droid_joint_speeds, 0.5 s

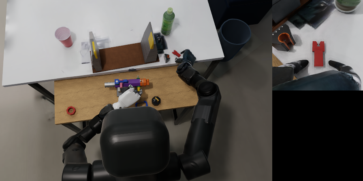R joints -66 -36 100 42 80 21 -39, 614 -320 7, 54 46 -70, 67 -74 3, 37, tips -19 92 158, -25 151 172, -25 101 110, -42 106 103, -57 111 98. L joints -25 18 -48 2 115 7 17, 407 -57 62, 69 -49 -53, -6 -77 64, 15, tips 7 96 164, 3 128 176, 26 102 112, 42 102 104, 58 110 101. Camera 7 -12 1219, 32 -2 -95, -11 -99 -1

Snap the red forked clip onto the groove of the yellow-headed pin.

[-0.02, 0.01, 0.05, 0.01, 0.04, -0.01, 0.00, 1.00, 0.000, 0.013, -0.004, 0.001, -0.026, -0.007, 0.000, 0.000, 0.000, 0.000, 0.000, 0.000, 0.000, 0.000, 0.000, 0.00, 0.00, 0.00, 0.00, 0.00, 0.00, 0.00, 1.00, 0.000, 0.000, 0.000, 0.000, 0.000, 0.000, 0.000, 0.000, 0.000, 0.000, 0.000, 0.000, 0.000, 0.000, 0.000]
